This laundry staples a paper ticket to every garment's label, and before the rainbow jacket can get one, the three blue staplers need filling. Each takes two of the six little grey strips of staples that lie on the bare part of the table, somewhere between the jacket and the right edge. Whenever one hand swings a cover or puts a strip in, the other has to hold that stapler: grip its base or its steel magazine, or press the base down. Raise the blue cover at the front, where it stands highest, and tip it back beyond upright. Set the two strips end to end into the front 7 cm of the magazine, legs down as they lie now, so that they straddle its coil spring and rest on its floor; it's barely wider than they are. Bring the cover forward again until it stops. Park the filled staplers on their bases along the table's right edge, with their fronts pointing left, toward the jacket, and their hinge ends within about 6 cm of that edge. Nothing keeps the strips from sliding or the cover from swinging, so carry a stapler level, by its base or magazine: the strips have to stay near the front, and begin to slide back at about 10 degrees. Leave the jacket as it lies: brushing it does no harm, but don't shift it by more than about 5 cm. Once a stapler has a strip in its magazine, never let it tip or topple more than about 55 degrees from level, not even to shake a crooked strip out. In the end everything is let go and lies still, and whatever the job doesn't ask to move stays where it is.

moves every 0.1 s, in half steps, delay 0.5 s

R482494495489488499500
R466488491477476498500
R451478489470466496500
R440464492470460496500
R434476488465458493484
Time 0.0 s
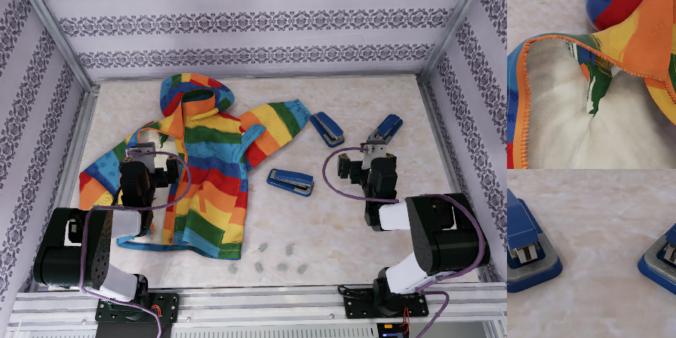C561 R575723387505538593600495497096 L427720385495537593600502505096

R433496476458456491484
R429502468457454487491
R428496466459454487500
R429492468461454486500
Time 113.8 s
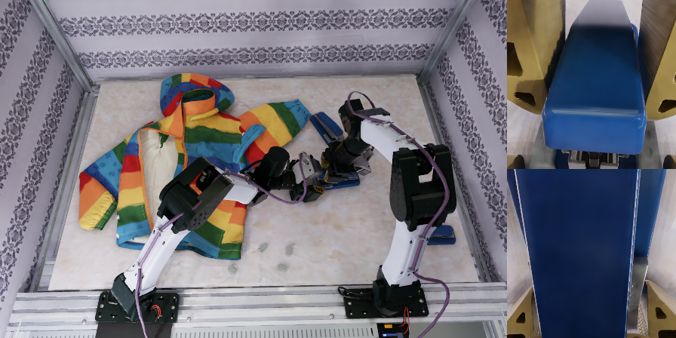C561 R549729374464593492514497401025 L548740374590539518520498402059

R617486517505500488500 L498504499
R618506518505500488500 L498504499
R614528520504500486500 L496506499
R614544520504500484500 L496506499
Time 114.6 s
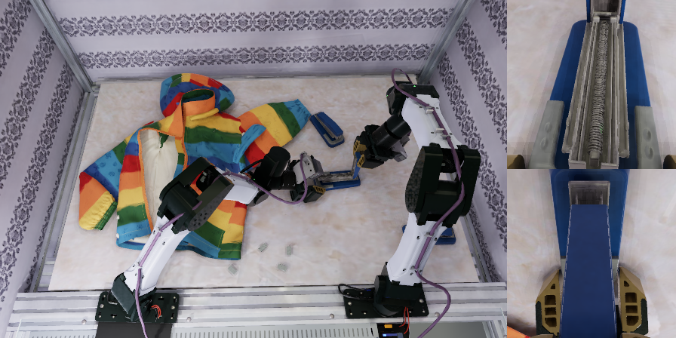C561 R571716377457590492515498401025 L549740373591539517519499402059

R549566513502494485500 L498504499
R537566512501494487500 L498504499
R528564511502494491500 L497504497
R519560509502494493500 L497504497
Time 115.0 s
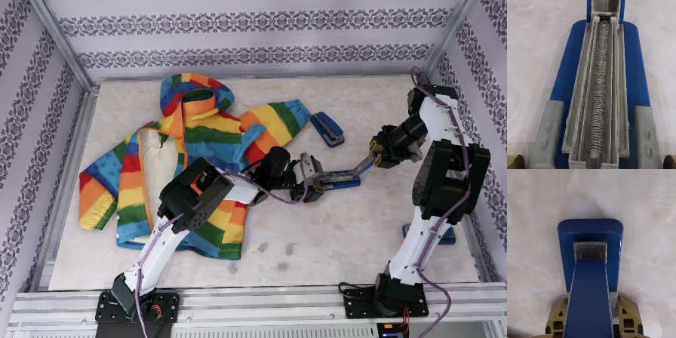C561 R581719378458591493513499401025 L549740373590539517519499402059

R515558508503494495500 L497504497
R510558507503494495500 L498504499
R508558506501492496500 L498504499
R506556507501492498500 L498504499
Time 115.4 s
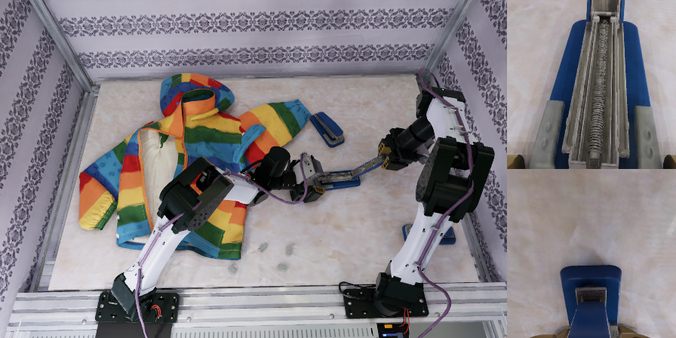C561 R588723378462592493512498401025 L549740373590539517519499402059

R499550504502492499500 L497504497
R495544504502492499500 L497504497
R491536505502492501500 L499504496
R488532503501492504500 L497504497
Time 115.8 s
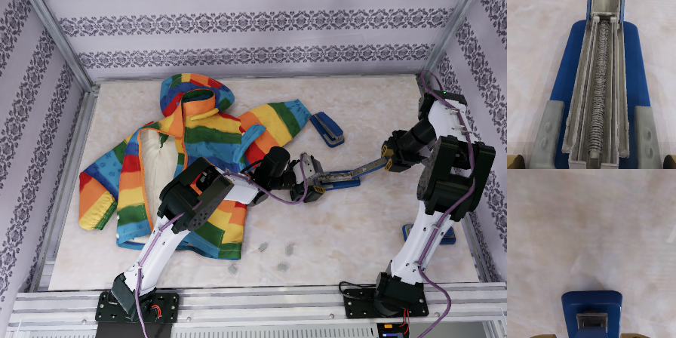C561 R591727379465593494511498401025 L549740373590539517519499402059

R487532504501492504500 L498504499
R486530502501492504500 L498504499
R486528502501494504500 L497504497
R486528502501494504500 L499504496
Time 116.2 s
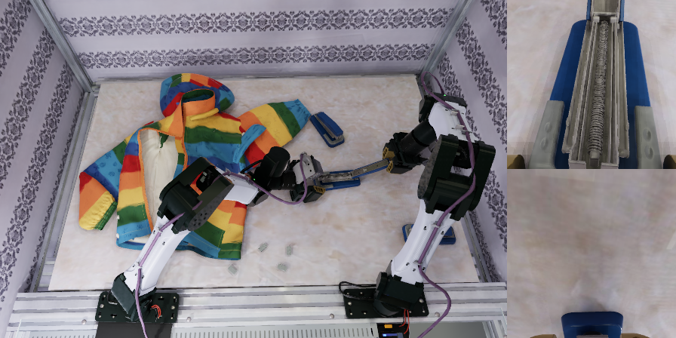C561 R592729379466594494511497401025 L549740373591539518519499402059

R486528502501494504500 L497504497
R484524502501494504500 L498504499
R484522502502494506500 L498504499
R484520501502494506500 L499504496
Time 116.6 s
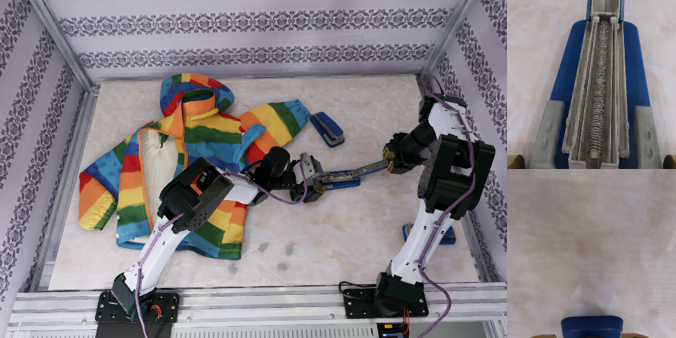C561 R593729379466594493512497401025 L549740374591539518519499402059

R482520501502494506500 L499504496
R482520501500494506500 L497504497
R482518501500494506500 L498504499
R482518501500494506500 L498504499
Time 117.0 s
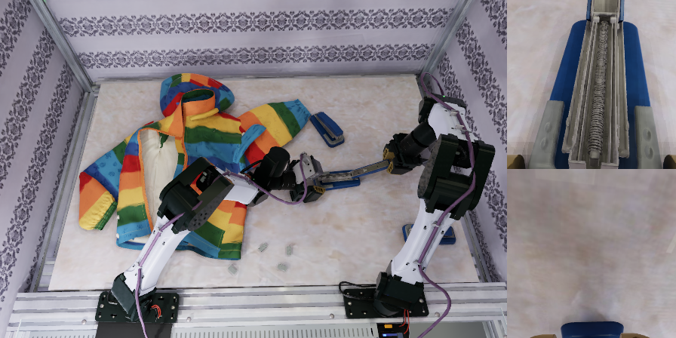C561 R593730379467594494512497401025 L549740374591539518519499402059

R482516501500494506500 L499504496
R480516502500494506500 L499504496
R480514502500494506500 L497504497
R489504499500494506537 L498504499
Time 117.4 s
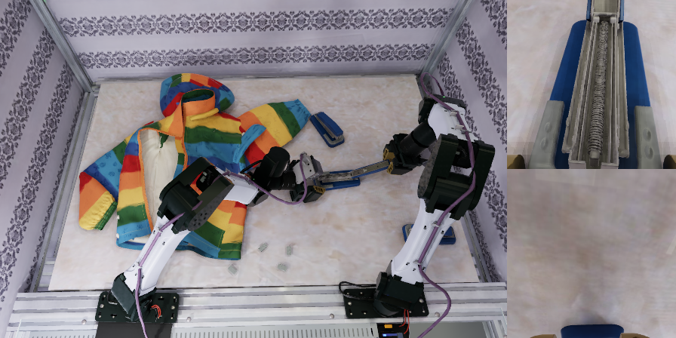C561 R593731379468594494512497401025 L549740374591539518520499402059

R498494499500494506537 L498504499
R499472498504494491522 L498504499
R502448499507496473500 L499504498
R491416498512490463500 L499504496
R483384499520484459500 L499504496
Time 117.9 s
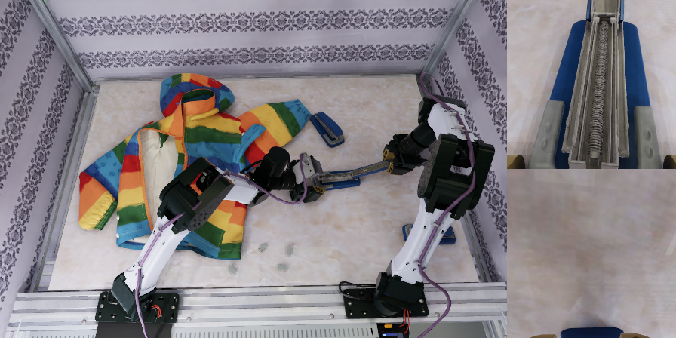C561 R593731379467594493512497401039 L549740374591539518520499402059

R464354491528474467500 L498504499
R451344481530468475500 L498504499
R435352462530462481500 L498504499
R421364450529456484500 L499504496
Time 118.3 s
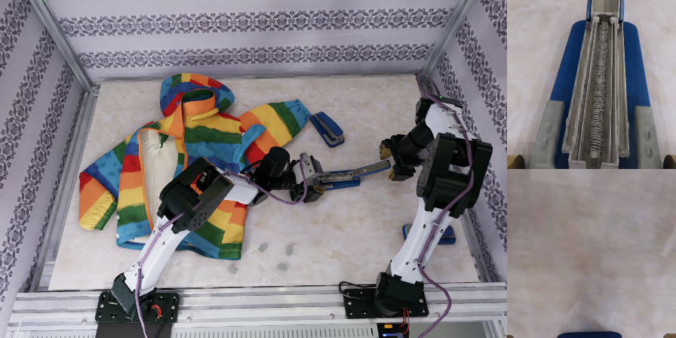C561 R592731379473596491516496401061 L549740374591539518520499402059

R425390442523458487471 L499504496
R434414442520462488471 L498504499
R444432443518468489484 L498504499
R464452454514476490500 L498504499
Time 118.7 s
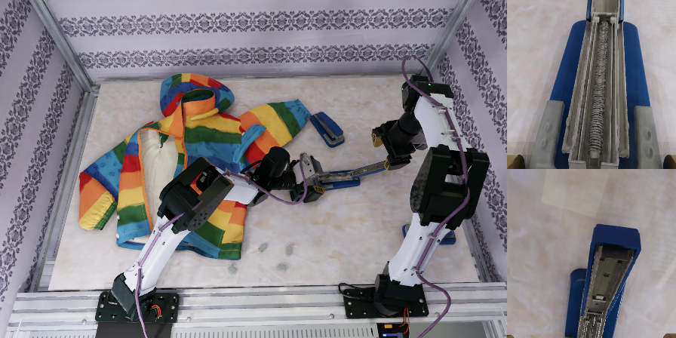C561 R582712380484599502531507405061 L549740374591539518520499402059

R462462448512476492500 L499504496
R459468443512476492500 L499504496
R446468436512472492500 L498504499
R459468449513476494500 L498504499
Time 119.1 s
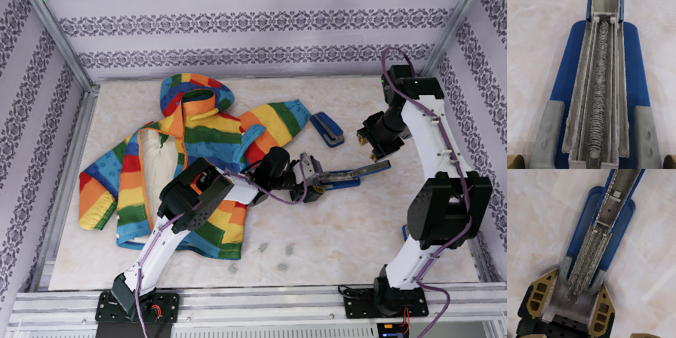C561 R568698373486599510550516415033 L549740374591539518520499402059

R462474448513478494500 L498504499
R461486444511478495500 L499504496
R448490436511472495500 L498504499
R461486451512480497500 L498504499
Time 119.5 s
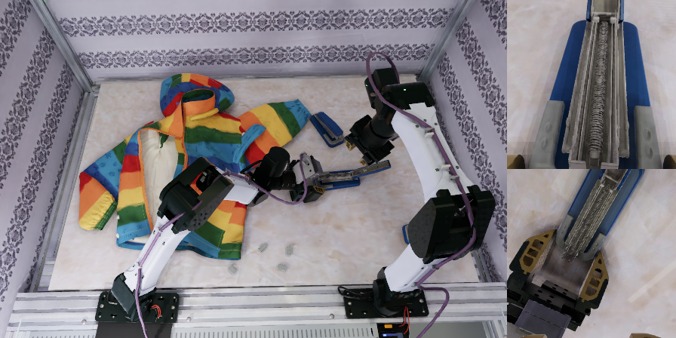C561 R559695366486598511562517423033 L549740374591539518520499402059

R465490456512482497500 L498504499
R464500454512482497500 L499504496
R453508445512478497500 L499504496
R464502460514484498500 L499504498
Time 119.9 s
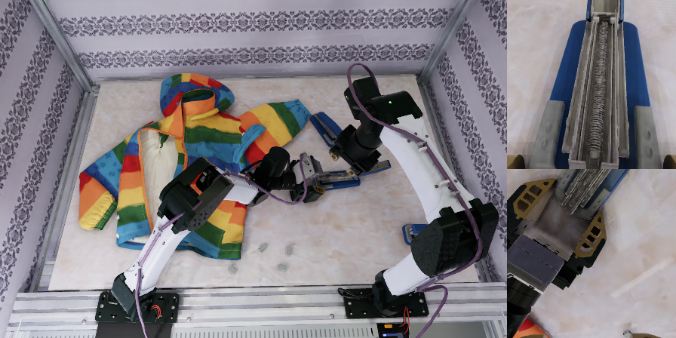C561 R549694358485598510573517434033 L549740374591539518520499402059

R467504466515484500500 L498504499
R466514468514484498500 L498504499
R458524456512478499500 L498504499
R467516470513484501500 L499504496
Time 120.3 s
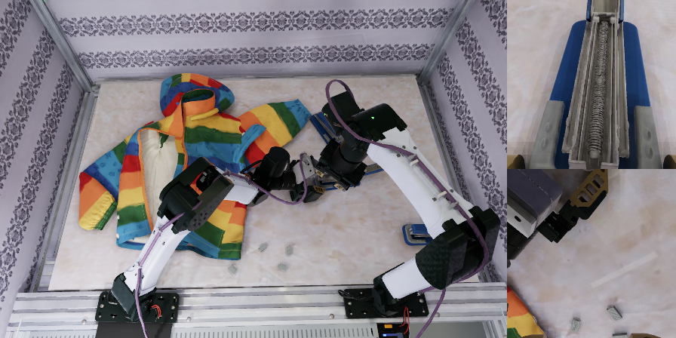C561 R541697348486599505582514445033 L549740374591539518520499402059

R470520475515484500500 L499504496
R470526475515484500500 L499504496
R465540464512478499500 L498504499
R474528476513484501500 L498504499
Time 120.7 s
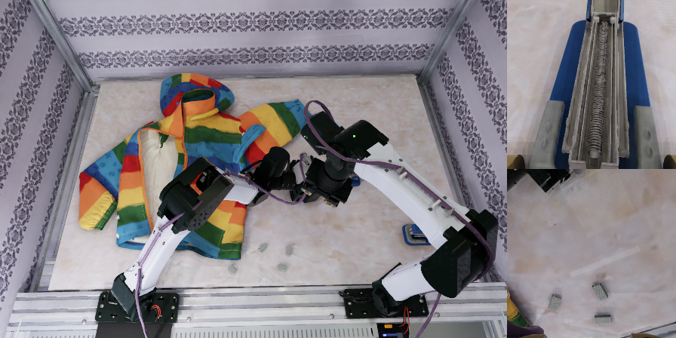C561 R534701339489599501589511456033 L549740374591539518520499402059

R476534482512484499500 L498504499
R477546484512482497500 L499504498
R474562474509476493500 L499504496
R481552483509482495500 L498504499
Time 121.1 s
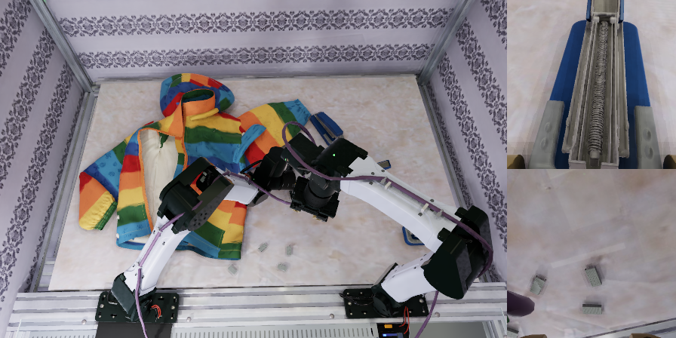C561 R528708332491600499595508468033 L549740374591539518520499402059

R483554490509482495500 L498504499
R486552494509482495500 L498504499
R487556491509480493500 L499504496
R490552493509478493500 L499504496
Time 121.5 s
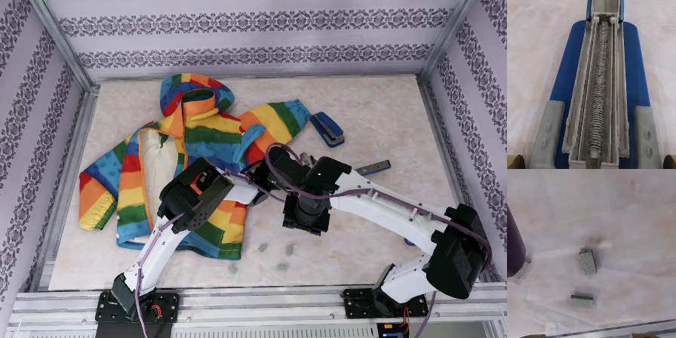C561 R525715325495600498598505480033 L549740374591539518520499402059

R491542498510482497500 L498504499
R491526507511486501500 L498504499
R494522510509490502500 L498504499
R497522511509494502500 L499504496
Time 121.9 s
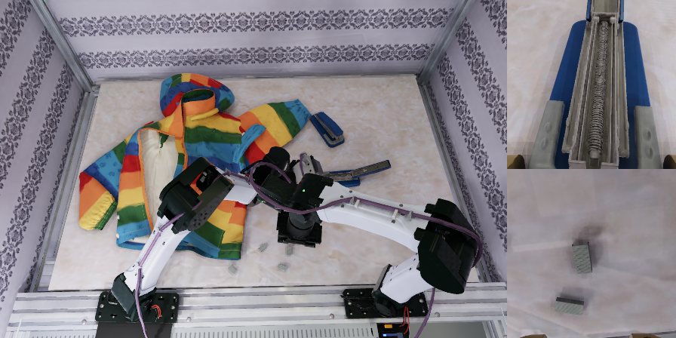C561 R523724321500600496599499488033 L549740374591539518520499402059

R500524508509494502500 L499504498
R500524508508494500500 L499504498
R500522508509494502500 L498504499
R498522509509494502500 L498504499
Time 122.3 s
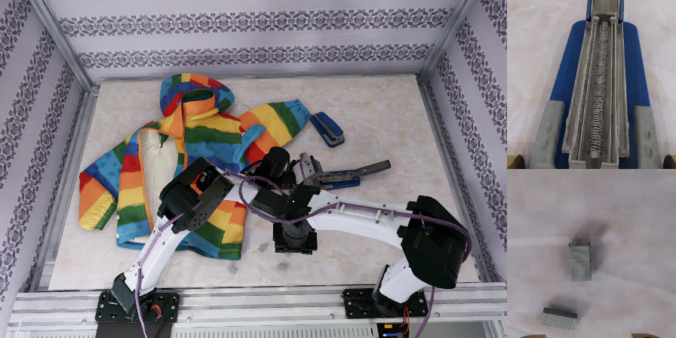C561 R522729319502600496600498495033 L549740374591539518520499402059

R500522508509494502500 L498504499
R498516509508496500500 L499504496
R498510509508496500500 L499504496
R501504510508496500500 L499504496
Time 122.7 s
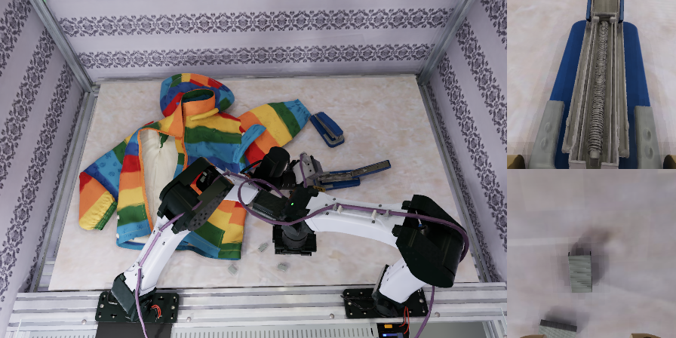C561 R522733319502600496600498495033 L549740374591539518520499402059

R501502510509496502500 L498504499
R501502510509496502500 L498504499
R501502510509496502500 L498504499
R502500508506496500500 L498504499
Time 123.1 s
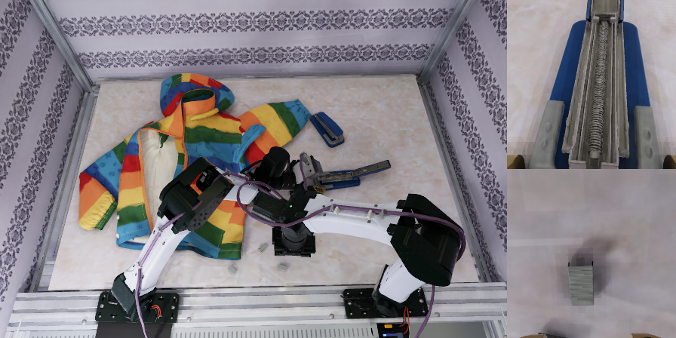C561 R522735319502600496600498496033 L549740374591539518520499402059

R501498504506498500500 L498504499
L499504496
L499504496
R499496502 L499504496
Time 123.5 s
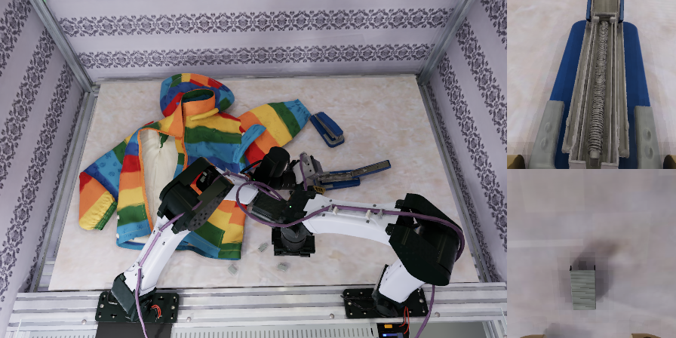C561 R522735320502600497600498496033 L549740374591539518520499402059

R499494502 L498504499
R498494501 L498504499
R498494501 L498504499
R500496500 L499504498
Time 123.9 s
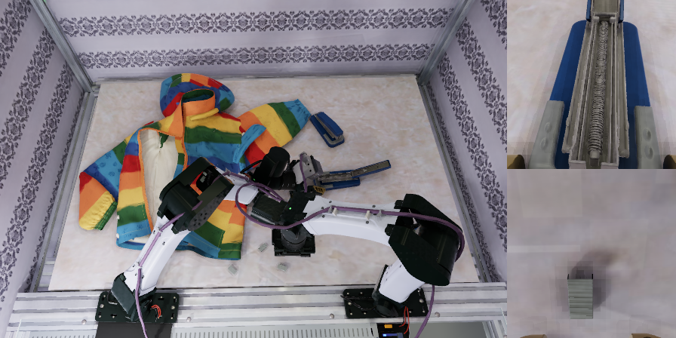C561 R522736320503600499600497498033 L549740374591539518520499402059

L499504496
L499504498
L498504499
L498504499
R500508500 L498504499
